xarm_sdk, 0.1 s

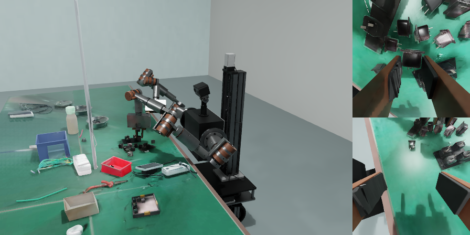R 398 -86 107, 20 55 -81, 95 -31 2, 72. L 539 62 70, 0 0 -100, 93 -37 1, 26. Base. Camera 872 1880 864, -29 -89 -34, -95 30 0
right.set_servo_cartesian([398.4, -86.2, 107.1, 178.8, -36.0, 72.5])
right.set_gripper_position(848)
left.set_servo_cartesian([539.2, 61.7, 70.4, 179.7, 0.1, 68.2])
left.set_gripper_position(309)
base.move(0.0, 0.0, 0.0)

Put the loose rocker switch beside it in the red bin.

right.set_servo_cartesian([398.4, -86.2, 107.1, 178.9, -36.0, 72.5])
right.set_gripper_position(847)
left.set_servo_cartesian([539.7, 62.9, 70.3, 179.7, 0.1, 67.5])
left.set_gripper_position(264)
